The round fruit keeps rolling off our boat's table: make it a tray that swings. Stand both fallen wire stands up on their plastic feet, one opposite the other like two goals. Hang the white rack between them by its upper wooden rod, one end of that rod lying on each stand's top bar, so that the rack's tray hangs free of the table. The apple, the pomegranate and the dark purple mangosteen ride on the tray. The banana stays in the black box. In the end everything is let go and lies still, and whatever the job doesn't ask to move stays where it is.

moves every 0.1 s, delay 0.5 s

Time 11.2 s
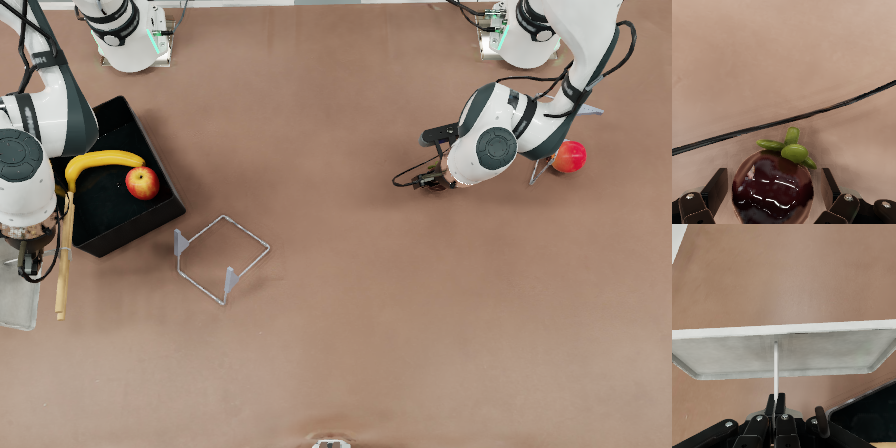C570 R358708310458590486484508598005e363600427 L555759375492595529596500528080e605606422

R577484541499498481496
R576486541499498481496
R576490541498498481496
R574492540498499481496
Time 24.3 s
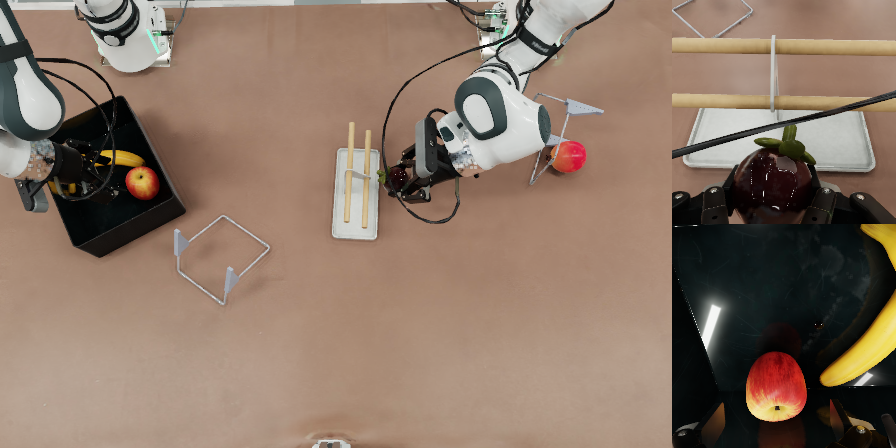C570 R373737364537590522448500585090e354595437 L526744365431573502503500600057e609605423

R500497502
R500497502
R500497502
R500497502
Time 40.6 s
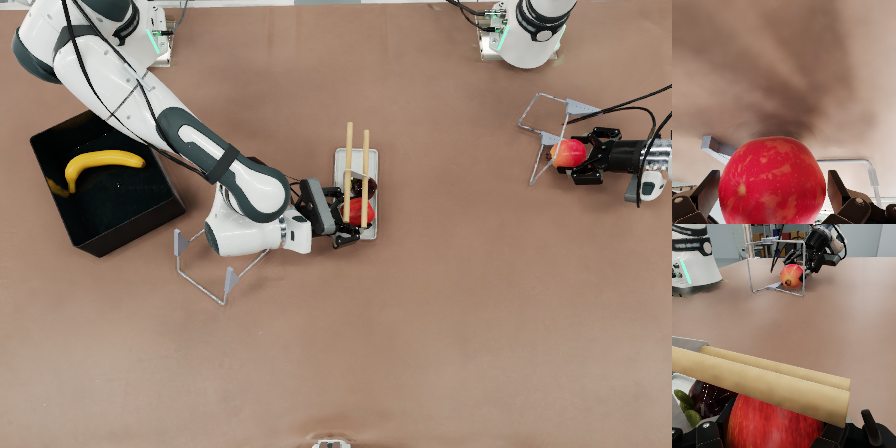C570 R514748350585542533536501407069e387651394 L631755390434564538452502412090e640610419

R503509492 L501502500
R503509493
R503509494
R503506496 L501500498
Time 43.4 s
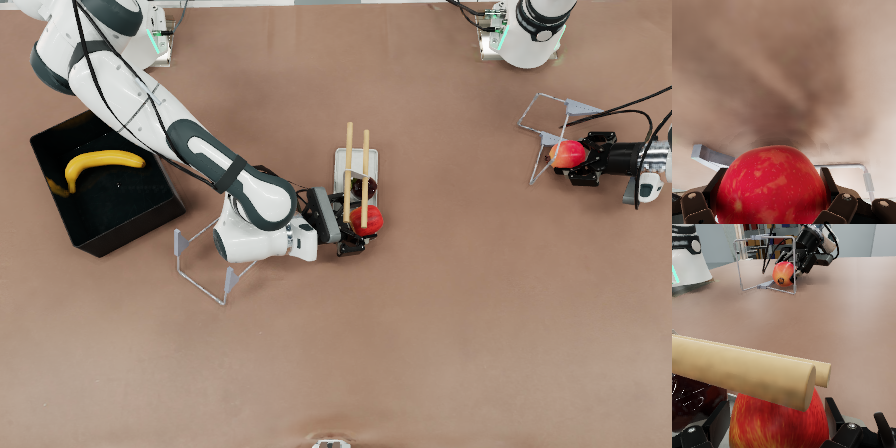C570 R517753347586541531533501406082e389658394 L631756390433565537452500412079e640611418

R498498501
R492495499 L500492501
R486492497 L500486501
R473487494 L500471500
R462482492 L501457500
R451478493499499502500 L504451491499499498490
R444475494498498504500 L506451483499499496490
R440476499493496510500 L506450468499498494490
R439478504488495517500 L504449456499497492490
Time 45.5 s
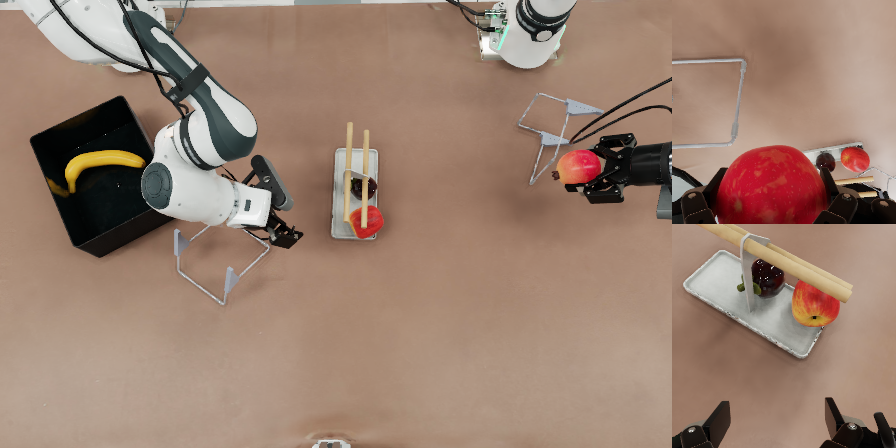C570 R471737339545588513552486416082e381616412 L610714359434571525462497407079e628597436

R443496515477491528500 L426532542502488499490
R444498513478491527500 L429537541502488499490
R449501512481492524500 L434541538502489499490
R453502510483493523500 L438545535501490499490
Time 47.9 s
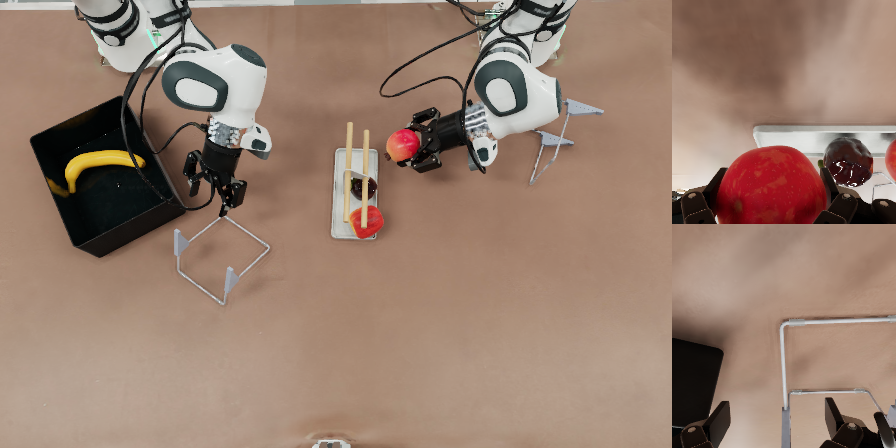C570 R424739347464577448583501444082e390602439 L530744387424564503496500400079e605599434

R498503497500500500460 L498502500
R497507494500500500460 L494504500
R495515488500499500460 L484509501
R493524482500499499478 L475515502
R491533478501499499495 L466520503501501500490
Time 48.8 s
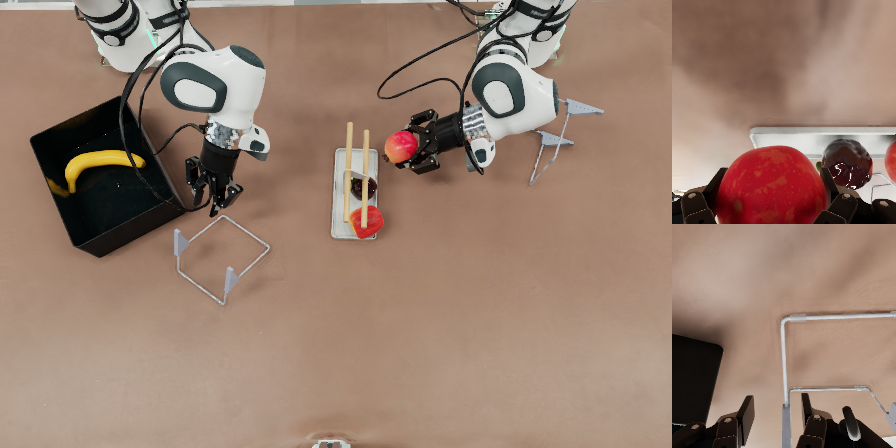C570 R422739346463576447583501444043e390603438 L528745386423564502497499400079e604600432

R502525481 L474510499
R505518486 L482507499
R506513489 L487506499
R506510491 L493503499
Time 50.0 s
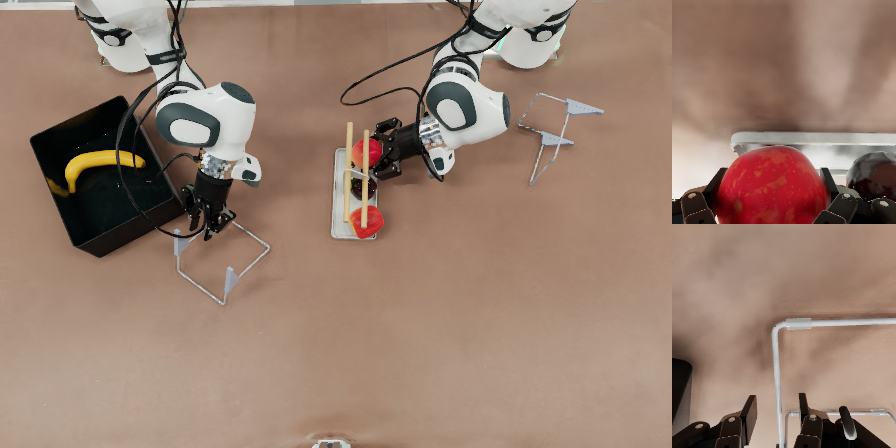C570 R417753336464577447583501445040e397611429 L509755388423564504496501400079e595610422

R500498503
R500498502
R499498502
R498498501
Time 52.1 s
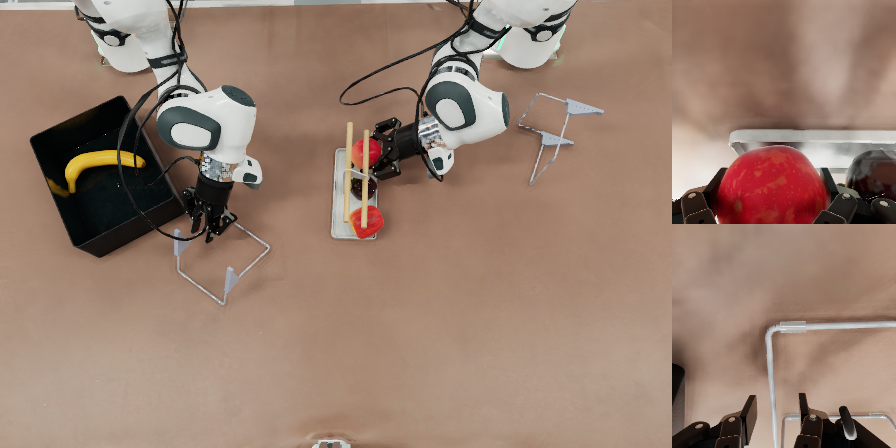C570 R418754336465577447583500445040e397612428 L509755387423564504496500400078e595610422

R500500499499499500460 L500500501500501500514
R500500499499499500460 L500500501500501500512
R500500500500500500463 L501500501500501500512
R500500500500500500481 L501500500500501500509
R500500500500500500495
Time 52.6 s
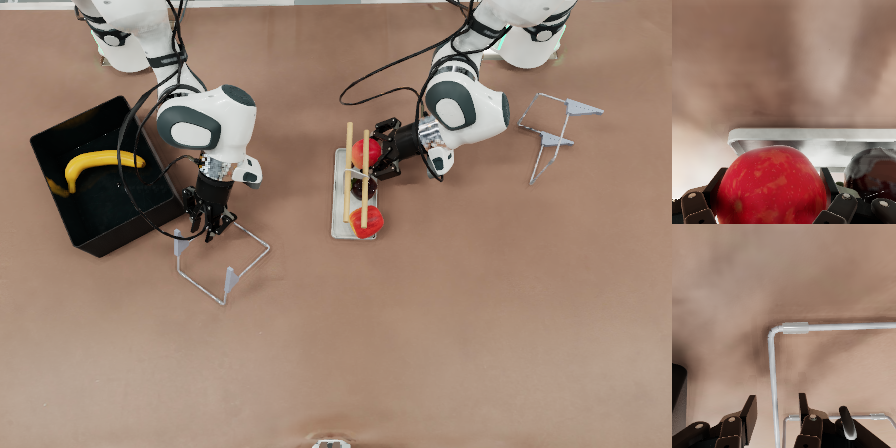C570 R417754336464577447583501445040e397612428 L509755387423564503496500400078e595609422

R500500500500500500495
R500500500500500500495
hold
hold
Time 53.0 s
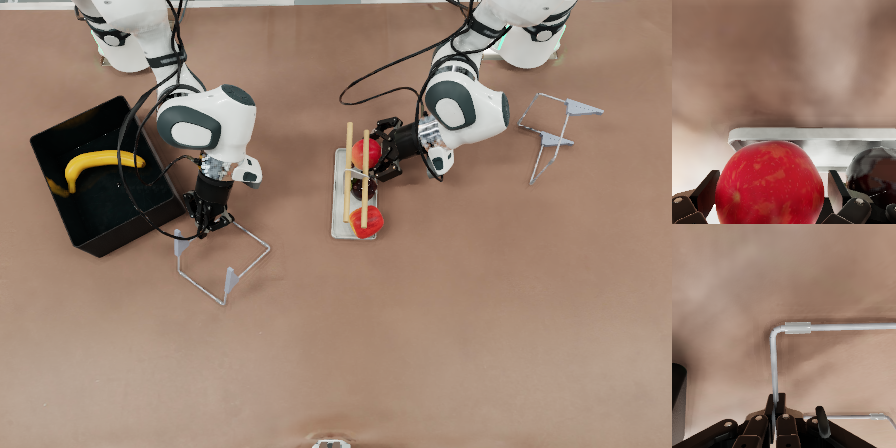C570 R417754336465577447584501445006e397612428 L509755387423564503496500400090e595609422

hold
hold
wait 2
L505496500
L510492500
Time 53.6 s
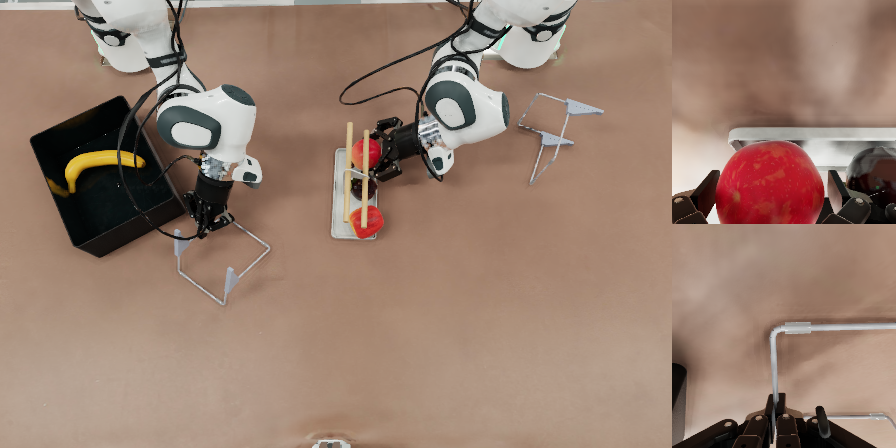C570 R417754336465577447584501445006e397612428 L509755387423564504495500400090e595609422

R500493500 L520482499
R500487500 L529474499
R500468501502501500495 L538465499
R500451502504501500495 L543460500501500501500
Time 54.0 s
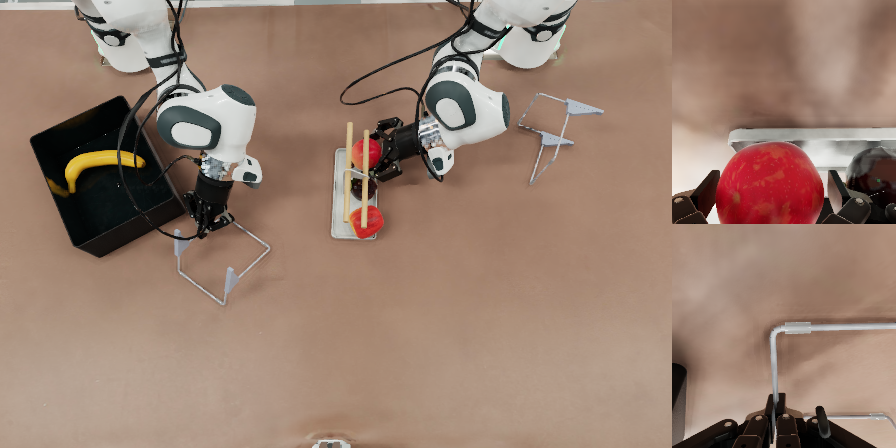C570 R417754336465577447584501445006e397612428 L509755387424564504494500400090e595609423

R503438508513502501495 L548459500498505500500
R506431514520502502495 L550460499495510498500
R511432522527502502495 L552462496493516497500
R516435526531501502495 L553464493491520497500
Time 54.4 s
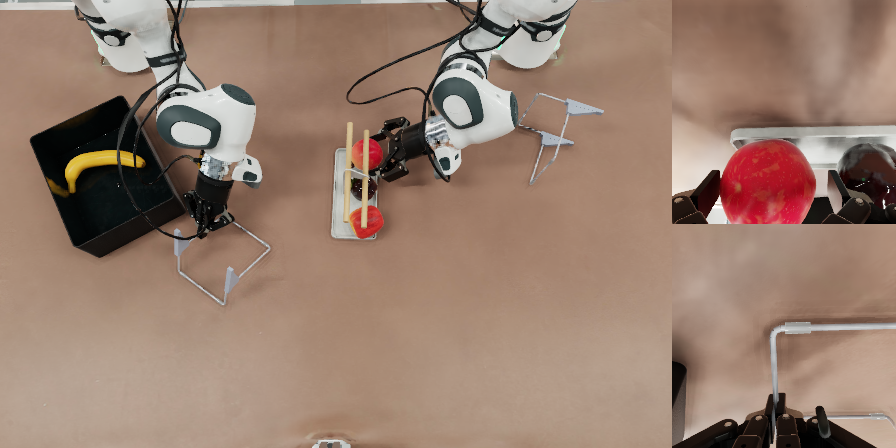C570 R418752336465577447584500445006e396611429 L514752386424565504493499400090e597606425

R523443530533500501495 L553466491490523497500
R530450533533499500495 L552469489490524497500
R537458537533498498495 L551472489491525498500
R541463541532498497495 L549474487491526498500
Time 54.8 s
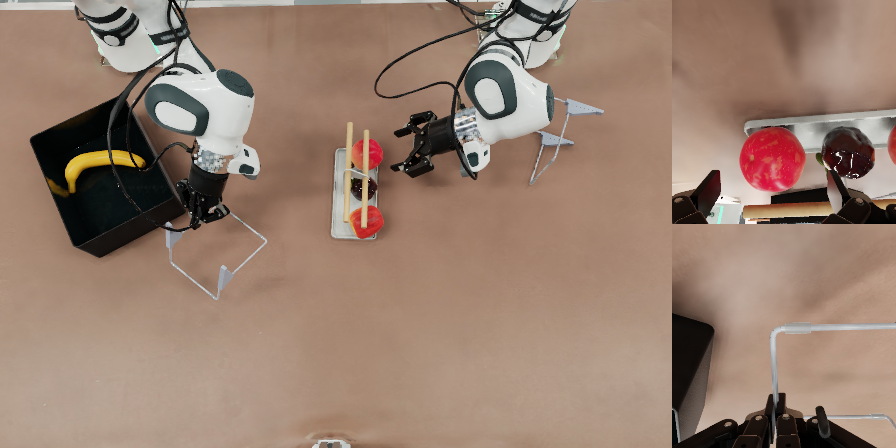C570 R418736338461582458581509442006e389604434 L528742384426567508485495401090e605599435

R544467545532497496495 L546476483491527500500
R547470546532496495495 L545477480491529501500
R550475547531496494495 L544479479492530502500
R553479547531496493495 L544480478492531503500
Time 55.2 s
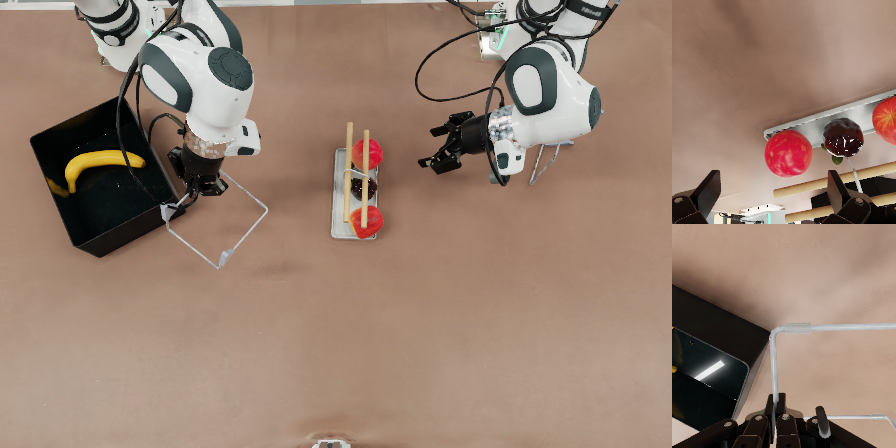C570 R422717349458590487579529446006e382599439 L545732382433572518460486409090e611594443

R554484549530495491495 L544482477493531504500
R555487550530495490495 L544484476495531505500
R556490551530495489495 L545487476496532505500
R556491552530496488495 L545490476498533506500
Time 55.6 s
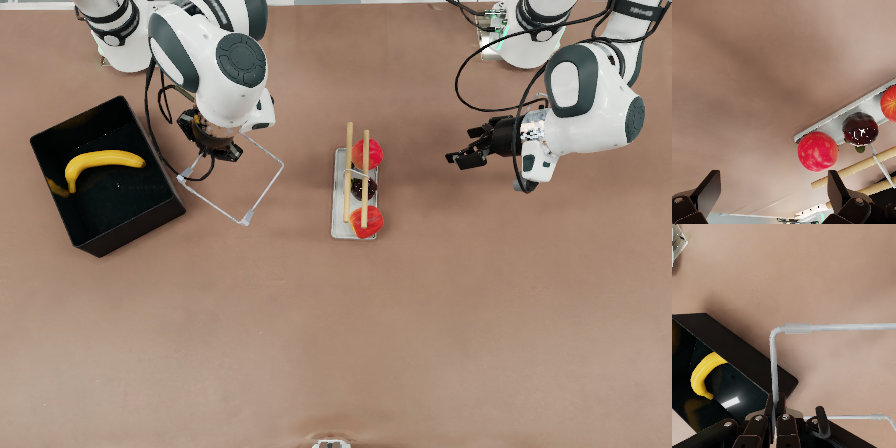C570 R431704367460590515580542458006e383599439 L562725379443576530436480426090e616592446

R557494552530496487495 L545493476499533507500
R557497552531496485495 L545494476500533508500
R556503551531497484495 L546495477502533509500
R556508550531498482495 L546495478503533510500
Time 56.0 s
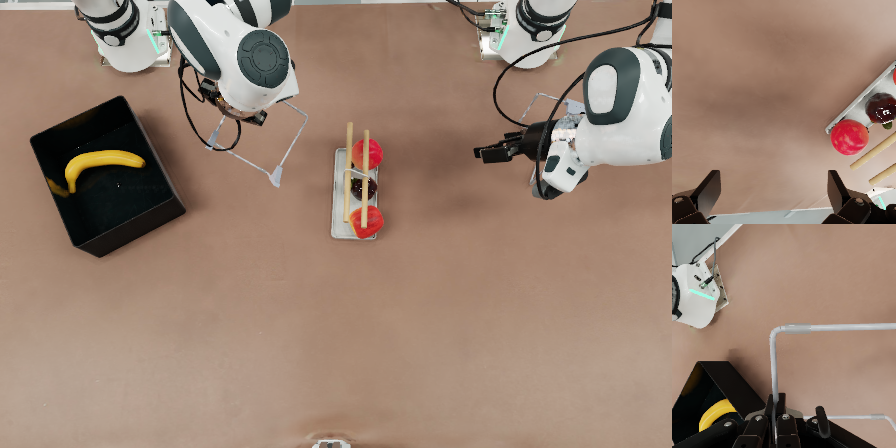C570 R443696385464585539584547473006e387601437 L577718376453579540416475452090e618593445

R554519545531499481495 L545497480504532511500
R553526542532500480495 L544500481504531511500
R549541533531502479495 L539503484505528511500
R546553526530504478495 L534506486506526511500
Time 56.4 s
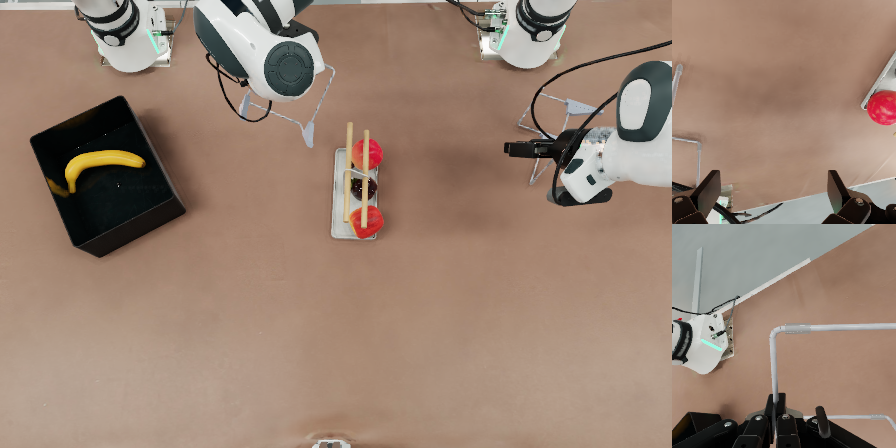C570 R457693405471574560589544488006e391605434 L592713373466579551406471482090e620595439

R540566513528506478495 L527507488506521511500
R535573505526508479495 L521509489506518510500
R529570496522508482495 L514508490505513508500
R526565489518509484495 L509508490504510507500
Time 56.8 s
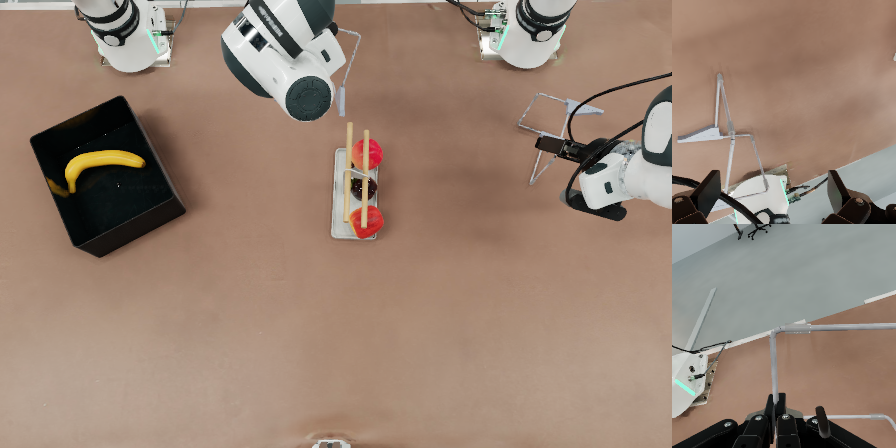C570 R469697422480558579595532501006e395610429 L607710371478576561407464512090e621599431

R525552485514508486495 L504506491503506506500
R525542484511507487495 L501506491502504505500
R524528486508506489495 L500505491502503504500
R523519489506506490495 L500505492502503504500
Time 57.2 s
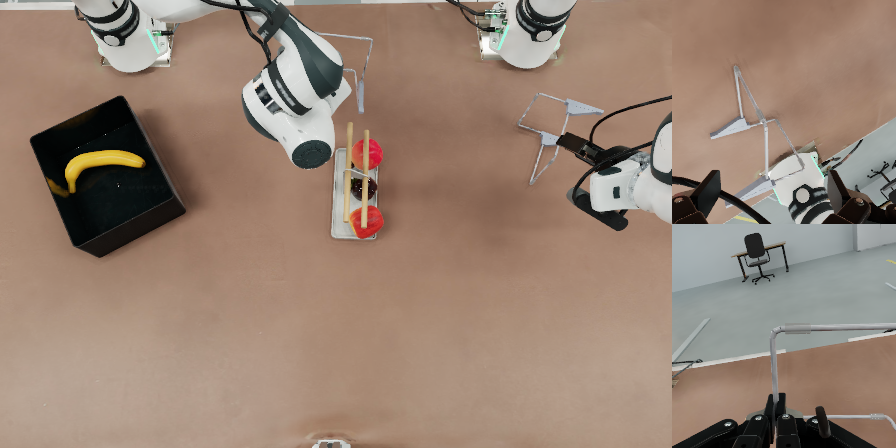C570 R476715429490539592599516504006e401622420 L616710370486572568414457529090e623602426

R521511491505505492495 L500505492502503504500
R518505493504504493495 L499506492502502504500
R517503493503504494495 L499506492502502503500
R516502494503504494495 L499505494
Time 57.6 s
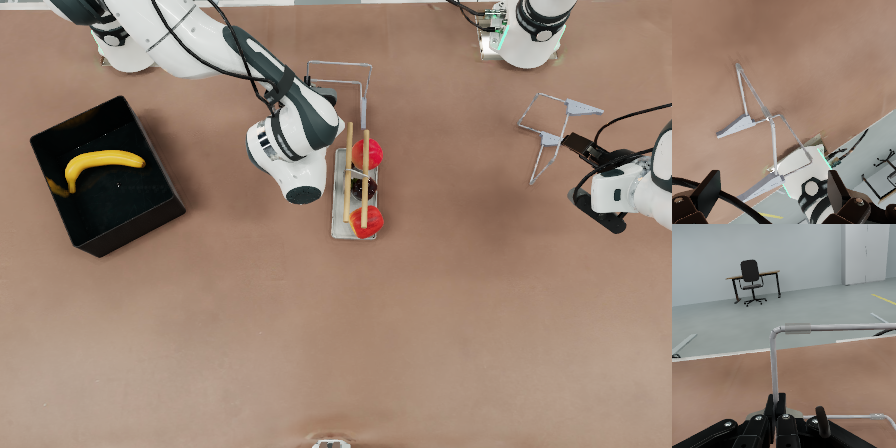C570 R478731427497527596600508501006e404636411 L618711370488571570417455532090e623603424

R515503494503504494495 L498503496
R514503494503504494495 L498500498
R512504494503503495495 L499498500
R509505495502503497495 L499497501
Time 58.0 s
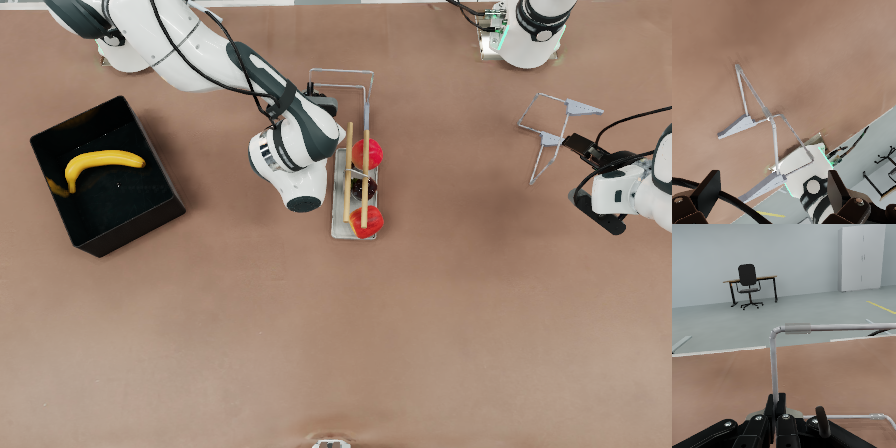C570 R479735426499525597600506500006e405640409 L618711369488570570418453533090e623604423

R506504497 L500497502
R503502500 L500498502
L500498503
R500498502 L500498503
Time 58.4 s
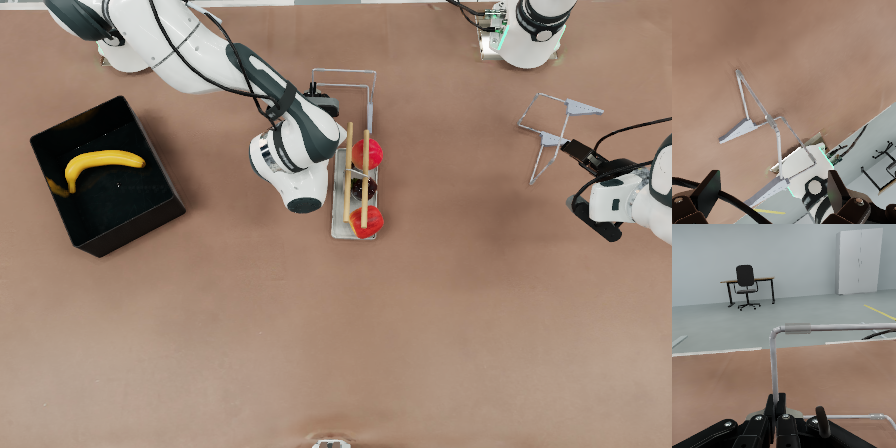C570 R481734426501524597600503498006e405641408 L618713368488569572419451533090e624606420

R499498501 L500498503
R498499501 L500498503
R498499501 L500498503
R498499501 L500499503
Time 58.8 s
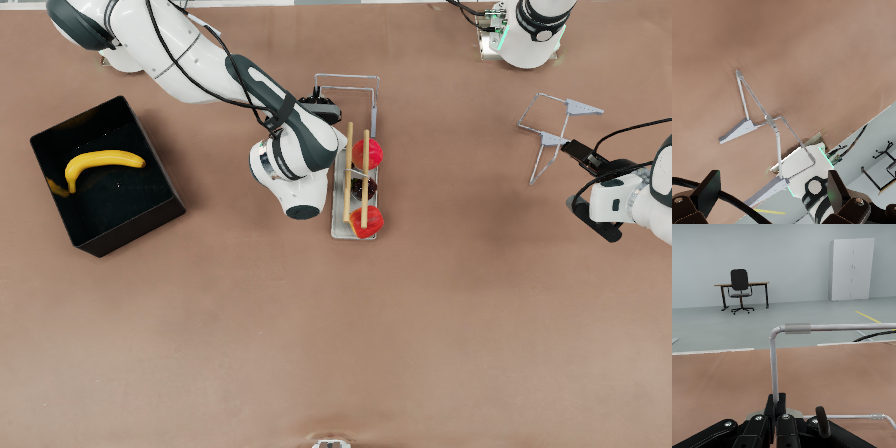C570 R483736424504522598600500496006e404644407 L618713367488569572420451533090e624606420

R498499501 L500500503
R498499501 L500501503
R498499501 L500501502
R498499501
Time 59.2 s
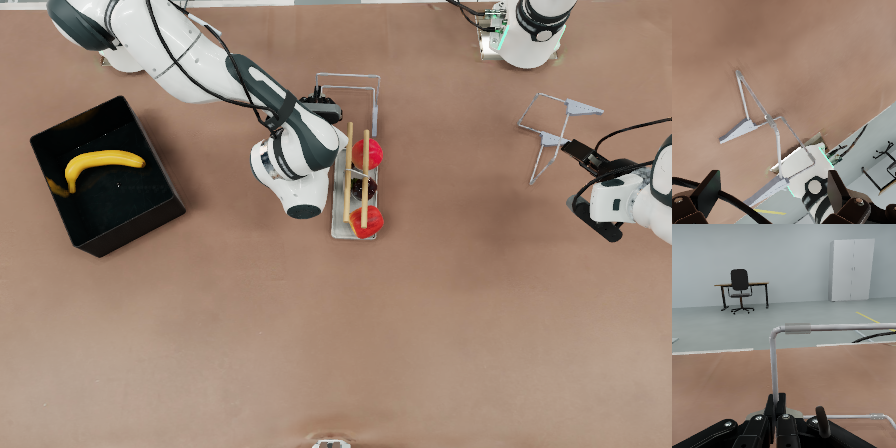C570 R484735425504522598600500496006e405645407 L618712367488569571420451533090e624606420

R497499501
R497500501
R497501502
R497502501
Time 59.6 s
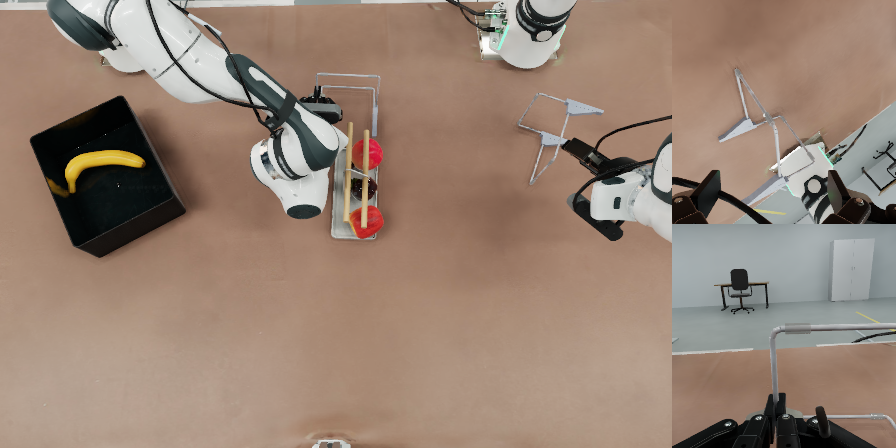C570 R484735425504522598600500496006e405644407 L618712368488569571420451533090e624606420

R498502501
R498501500
hold
hold
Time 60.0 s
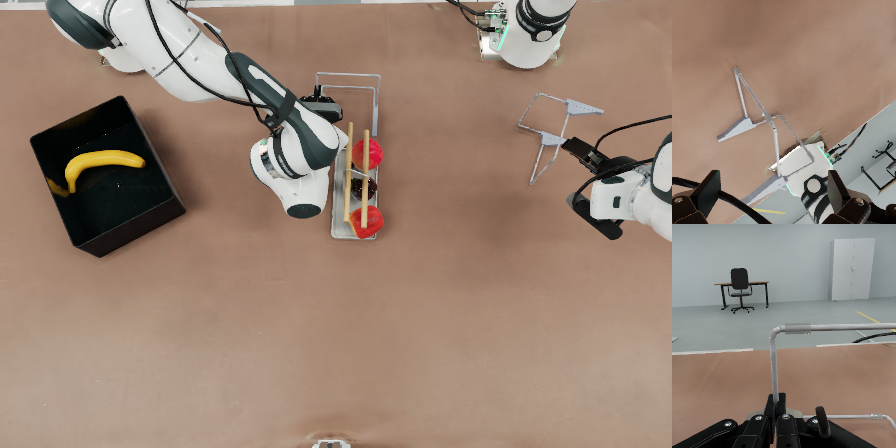C570 R484735425504522597600500496006e404644407 L618712368488569572420451533090e624606421

hold
hold
hold
hold
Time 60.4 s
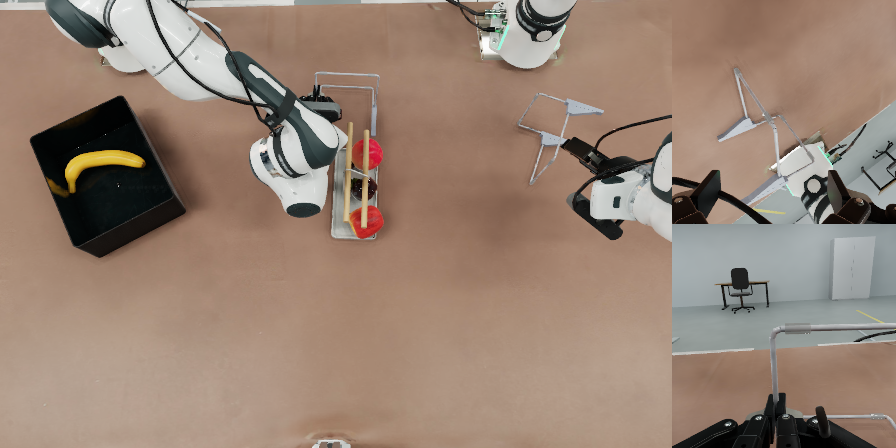C570 R483735425504522597600501496006e404643407 L618712368488569572420451533090e624606421

R500504498 L499504504500499500460
R500508496 L499508508500499500460
R501514493 L497516516500499500460
R501520491501499499495 L496522523500499500465
R502521491 L495525528500499500480
R503521491 L494526531500499500491
R504518493 L493524530
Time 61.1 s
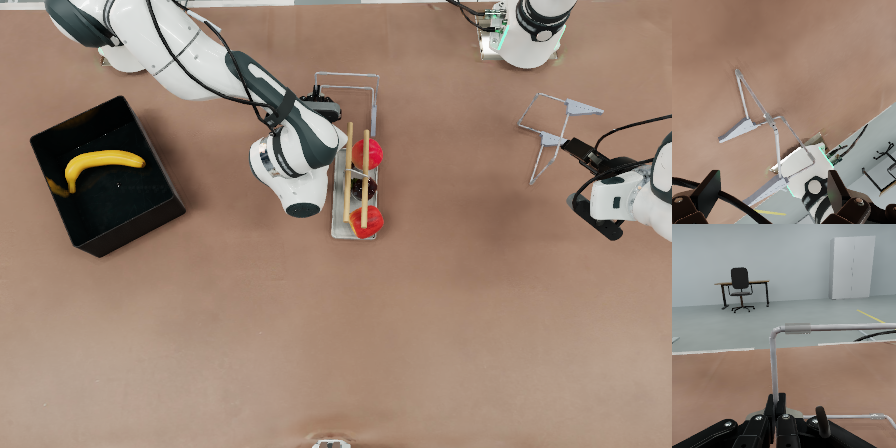C570 R483735425504523597600501496006e404643407 L618713368488569571419451534082e624606421

R504513494 L492522528499499500500
R504510494 L492515522
R504507495 L493510516
R503507495 L494503509
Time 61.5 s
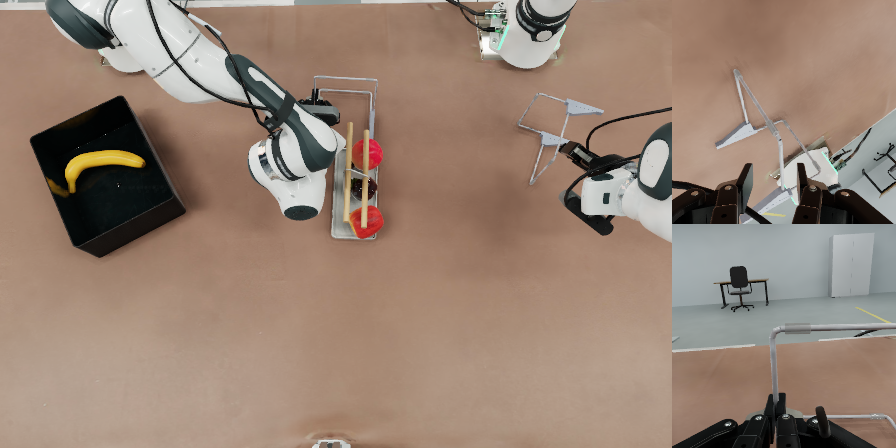C570 R482738424504523597600502496006e405644407 L618719373488569571419451533041e623605422

R503507496 L494500504
R503506496 L494498501
R503504496 L494498501
R503503497 L494499501
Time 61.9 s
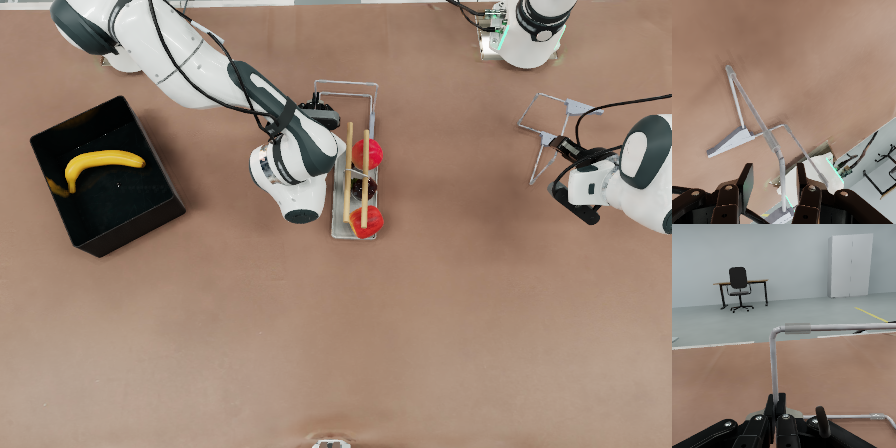C570 R483740423504523597600502495006e405647406 L617727381488569571419452533040e623603424

R503501498 L494499501
R502502498 L494499500
R501502498 L495499500
R500502499 L496499500
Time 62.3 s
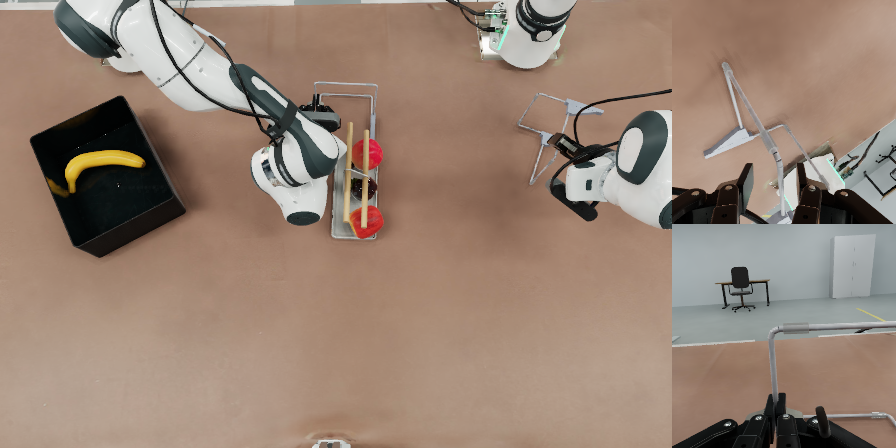C570 R483741423503522597600501497006e405649406 L617727382488570571419452533040e623602425

R500502499 L497500500
hold
hold
hold
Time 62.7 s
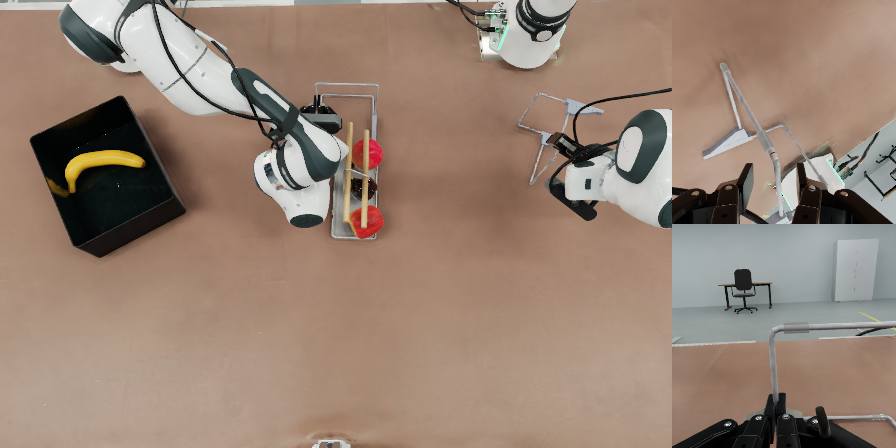C570 R483741422502521598600500498006e406651405 L616727383488570571419452533040e623602425

hold
hold
hold
hold
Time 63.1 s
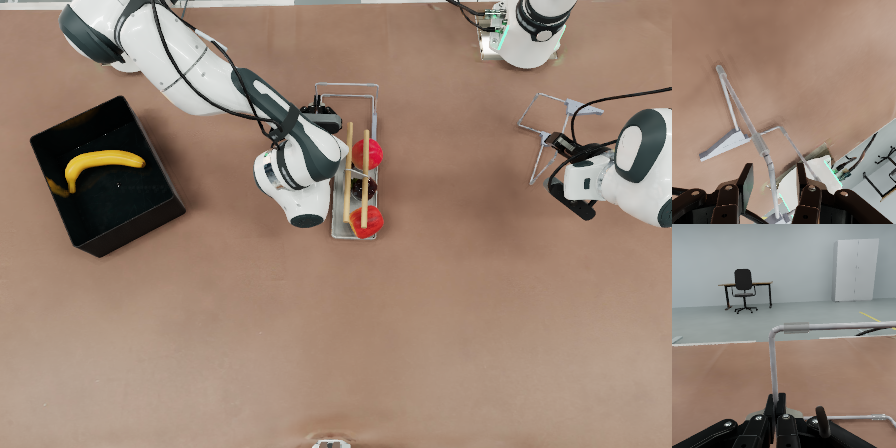C570 R483741422502521598600500498006e406651405 L615727383487570570419452533040e623602426

R500501500500501501529
R500501500500501501529
R499501500500501501528
R498495503502500501514
R498492503
R498491503
R498491503
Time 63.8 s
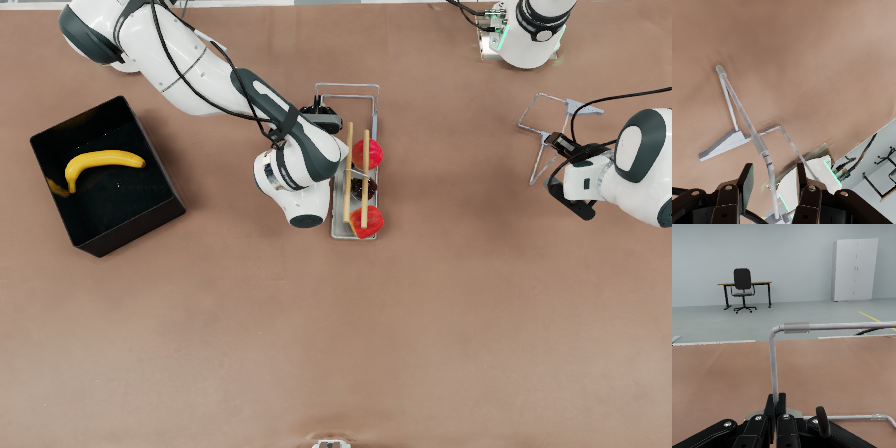C570 R484742421503522597600500497013e406651405 L615727383487570570419452533040e623602426

R498492503
R499493502
R499494501
R500495500
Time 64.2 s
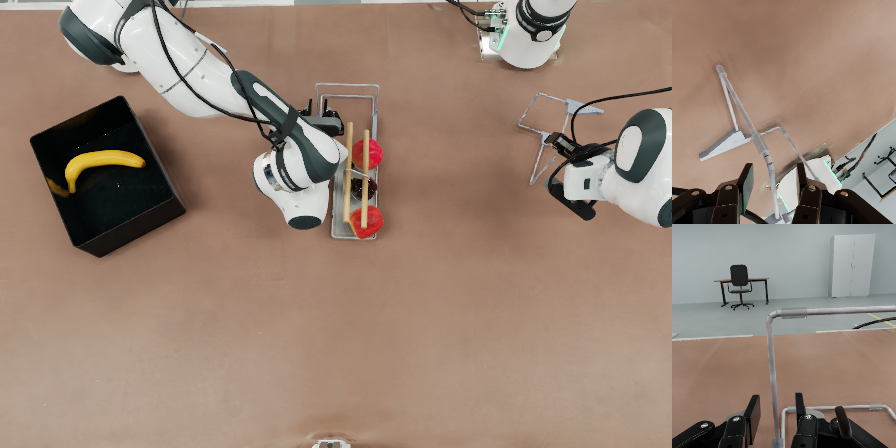C570 R484744421504523597600500496034e406652405 L615727383487570570419452533040e623602426

R500496500
R501497500
hold
R500498494
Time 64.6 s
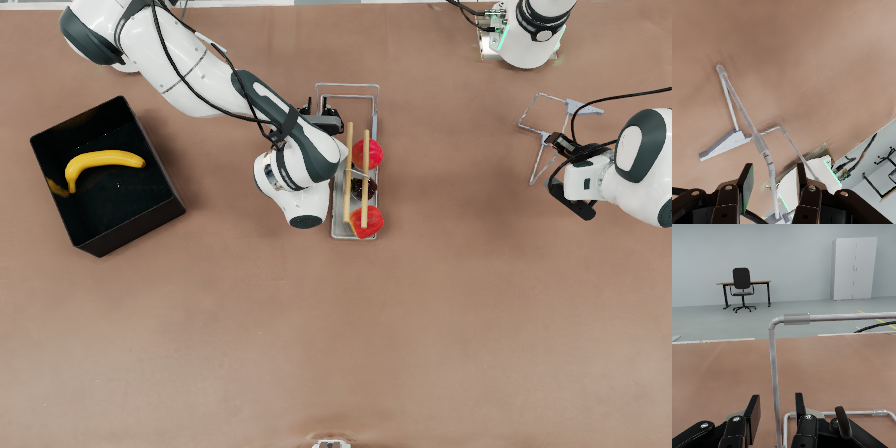C570 R483743422503522598600500497034e406652405 L615727383487570570419452533040e623602426

R500497488
R499494473499500500500
R499491459
R496489451491501501500
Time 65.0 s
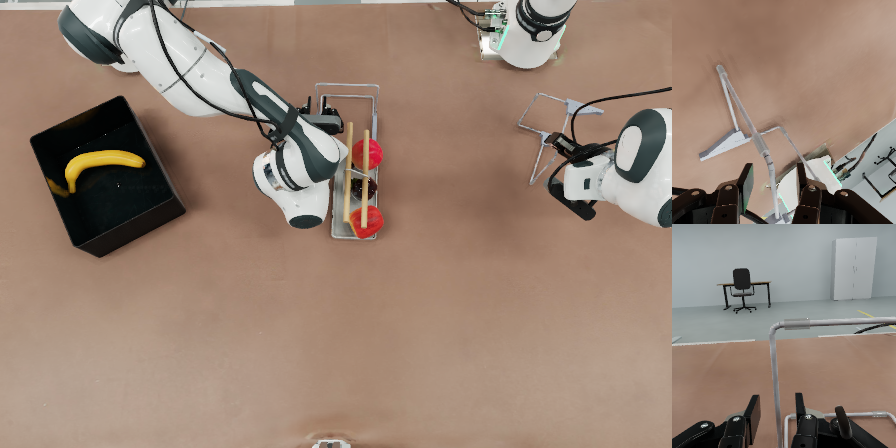C570 R483742422503522598600501497034e405651405 L615727383487570570419452533040e623602426

R492491447485501502500
R488490448476502504500
R487485450469503505500
R492479452463504505500
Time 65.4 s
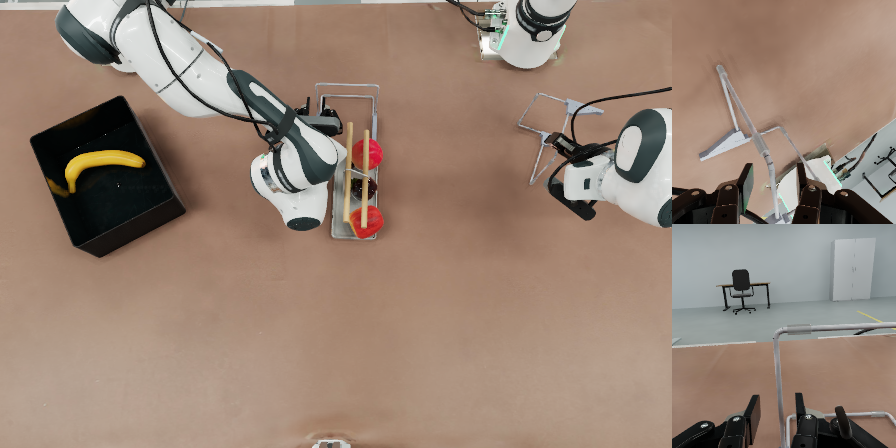C570 R483739419503521598600501496034e404651404 L615727383487570570419452533040e623602426

R494475456460504504500
R501474461458503502500
R507476465457502500500
R515479469458501498500
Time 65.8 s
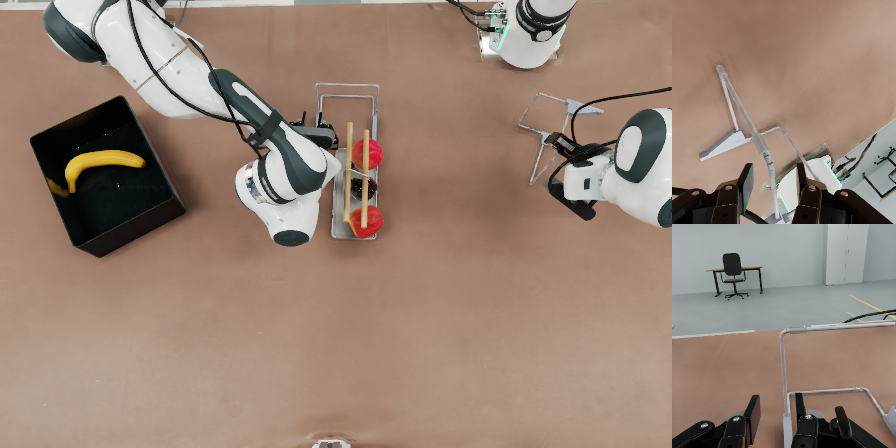C570 R481734404507533594600501492034e401646404 L615727383487570570419452533040e623602426

R521481471458500496500
R524483472459499495500
R524484471460499495500
R521487473463498495500
